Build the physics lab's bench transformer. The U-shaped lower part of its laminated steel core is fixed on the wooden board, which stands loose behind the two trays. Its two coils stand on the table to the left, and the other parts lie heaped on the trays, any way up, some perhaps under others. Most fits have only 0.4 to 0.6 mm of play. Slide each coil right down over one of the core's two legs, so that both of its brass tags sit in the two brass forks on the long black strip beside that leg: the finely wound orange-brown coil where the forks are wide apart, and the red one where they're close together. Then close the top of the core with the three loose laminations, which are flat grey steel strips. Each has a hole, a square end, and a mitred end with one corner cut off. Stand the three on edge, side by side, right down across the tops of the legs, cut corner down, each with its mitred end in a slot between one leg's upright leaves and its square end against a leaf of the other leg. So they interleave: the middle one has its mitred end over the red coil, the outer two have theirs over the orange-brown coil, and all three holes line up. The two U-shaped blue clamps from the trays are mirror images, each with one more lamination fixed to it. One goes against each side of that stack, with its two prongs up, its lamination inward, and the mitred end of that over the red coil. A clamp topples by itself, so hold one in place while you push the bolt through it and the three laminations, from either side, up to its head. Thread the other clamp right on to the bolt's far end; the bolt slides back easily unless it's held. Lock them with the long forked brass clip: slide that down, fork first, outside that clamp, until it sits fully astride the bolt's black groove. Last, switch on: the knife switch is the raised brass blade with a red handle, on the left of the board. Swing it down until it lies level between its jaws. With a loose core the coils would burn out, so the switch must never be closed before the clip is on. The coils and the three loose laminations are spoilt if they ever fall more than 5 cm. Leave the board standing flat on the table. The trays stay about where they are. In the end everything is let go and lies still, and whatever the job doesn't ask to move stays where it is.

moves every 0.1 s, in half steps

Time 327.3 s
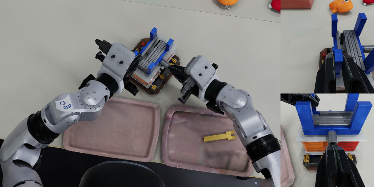C575 R518708321426537556560501580000e567680253 L501701327554543573581500441009e441692272

L509496495
L507496495
L507498495
L508498497
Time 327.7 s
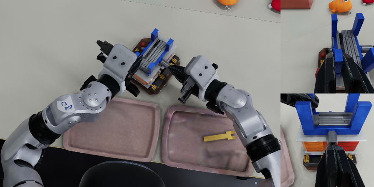C575 R518708321426537556560501580000e567680253 L501701326553543573581500441009e442693272

L510498497
L508498497
L507498495
L507498495
